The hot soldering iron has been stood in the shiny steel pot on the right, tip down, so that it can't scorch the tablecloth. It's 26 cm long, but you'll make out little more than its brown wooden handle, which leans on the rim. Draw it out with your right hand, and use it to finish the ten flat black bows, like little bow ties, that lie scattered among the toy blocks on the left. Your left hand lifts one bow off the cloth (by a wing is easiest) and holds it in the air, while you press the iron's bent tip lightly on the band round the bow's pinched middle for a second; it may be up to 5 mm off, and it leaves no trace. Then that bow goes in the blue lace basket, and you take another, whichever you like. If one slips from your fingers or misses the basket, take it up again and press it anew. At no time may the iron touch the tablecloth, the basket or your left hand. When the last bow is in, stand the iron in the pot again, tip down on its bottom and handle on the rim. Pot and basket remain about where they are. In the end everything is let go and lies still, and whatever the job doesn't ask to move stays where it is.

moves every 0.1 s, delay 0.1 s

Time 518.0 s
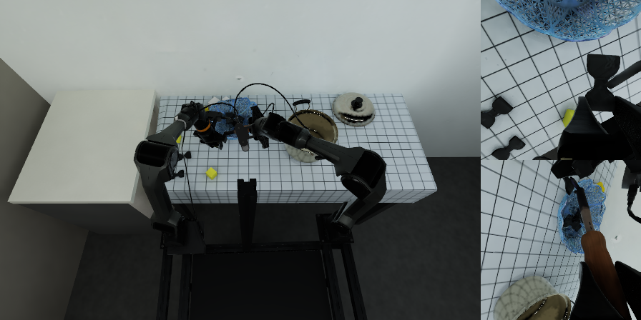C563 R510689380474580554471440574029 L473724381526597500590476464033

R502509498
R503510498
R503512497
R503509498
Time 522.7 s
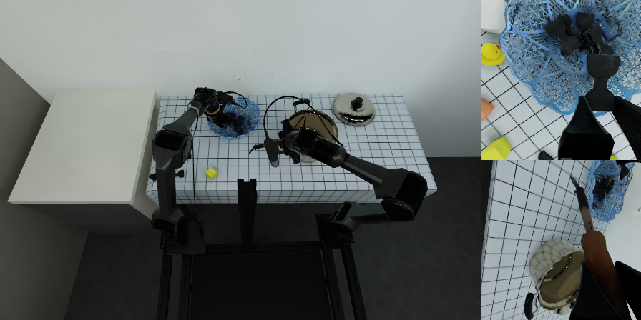C563 R536687364486584553471445579029 L477725410517597518582496443033

R491486504504501508490 L510514531507510506490
R491488504503500506490 L510519531507510506490
R494492503502500504490 L509523528507510505490
R497496502 L509524525507509505490
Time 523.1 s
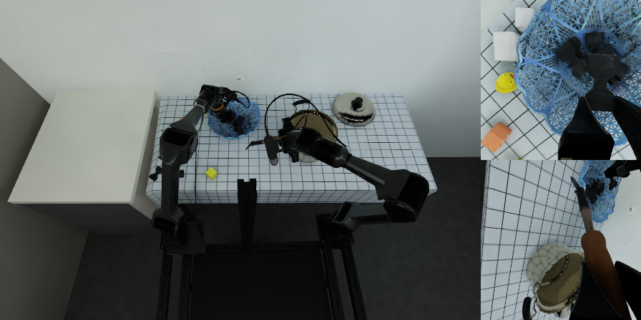C563 R535684365482581555475442577029 L479729420514596524577505436033

L508518516504507504490
L508517512503506503490
L507516510503505502490
L507516510503505502490
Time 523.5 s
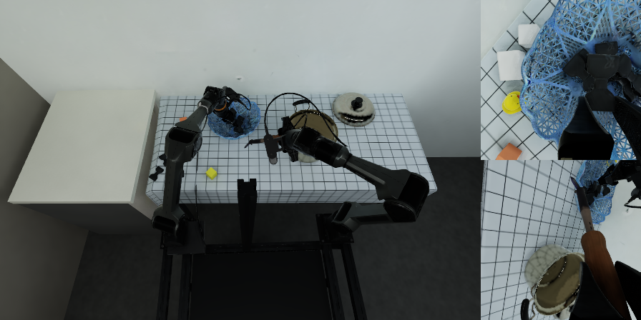C563 R534684365481581556476441577029 L480735427512595529572512431033

L507515508503504502490
L506513506502504502490
L506512503501503501490
L506512502
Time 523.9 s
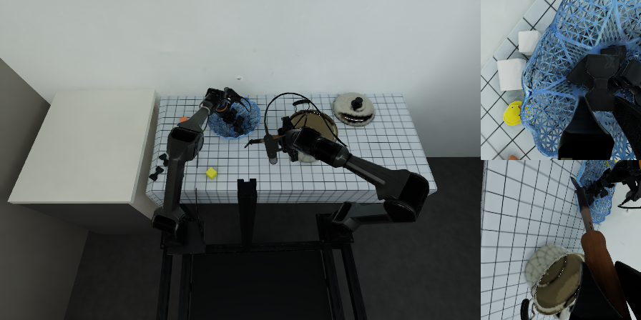C563 R534684365481581556476441577029 L481738429512594531570515430033

L506513501
L505513501
L505511500
L505508500499501501519
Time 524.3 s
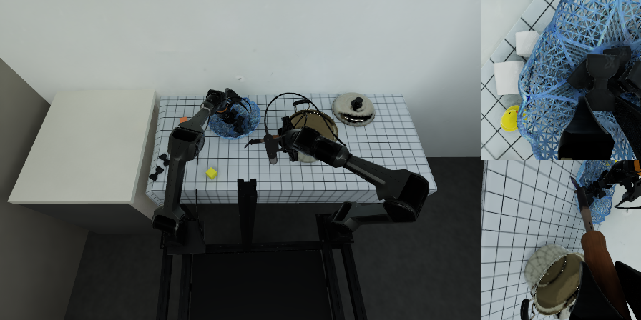C563 R534684365481581556476441577029 L481741430512594531569515429033

L505506499500501501519
L505505498499501501516
L504506497
L504506497
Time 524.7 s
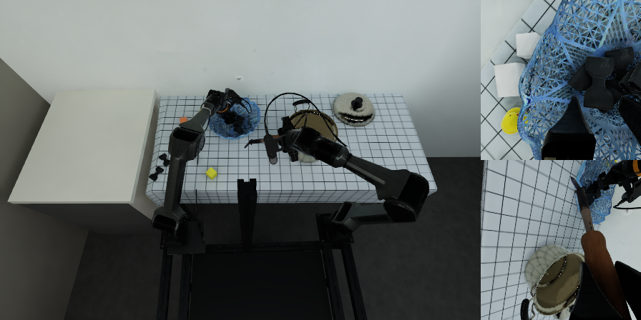C563 R534684365481581556476441577029 L481741431512594532569516429050

L504505497
L502504497
L501502498
hold
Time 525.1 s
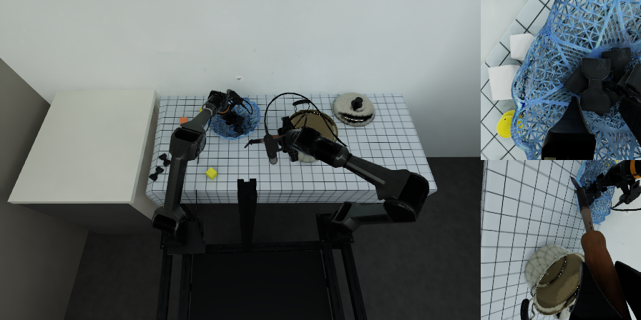C563 R534684365481581556476441577029 L482742430511594531568515429050

hold
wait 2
L495490496500502500500
L490480492499504500500
L479467483497508500500
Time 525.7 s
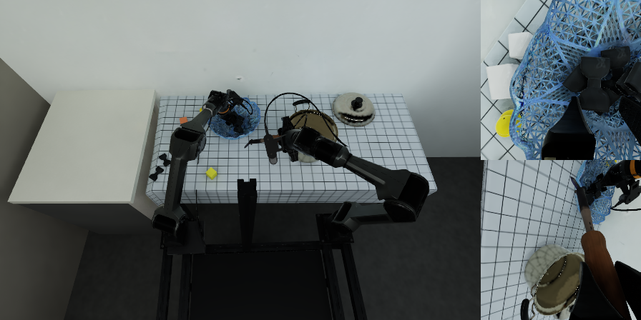C563 R534684365481581556476441577029 L482742429511595530568515428050

L471456476496510500500
L465463472496510499500
L463475471497510499500
L465485471497509499500
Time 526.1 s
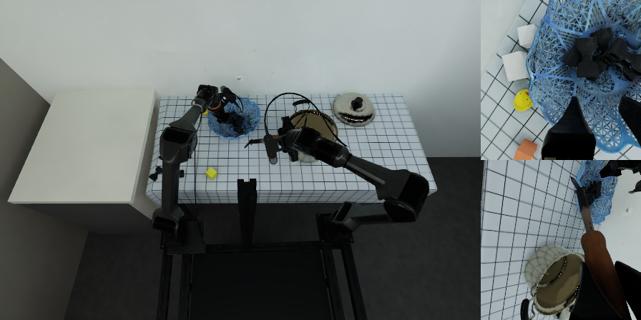C563 R534684365481581556476441577029 L472729421514596525559512420050

L466494470497508499500
L466498471497508499500
L466501472498508499500
L466503473499508499500
